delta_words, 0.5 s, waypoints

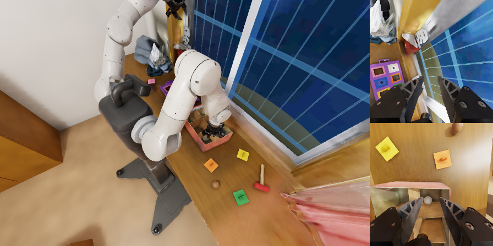R 167 759 434, 1 100 -2, -89 0 -45, 41. L -8 312 1043, 48 72 49, 76 -63 17, 32. Camera 913, 0 82 58, 100 0 0

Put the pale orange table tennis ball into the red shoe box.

R right 6 up 6 near 60 tipnear 2 cw 6 tipleft 1 close 1 L right 0 close 1
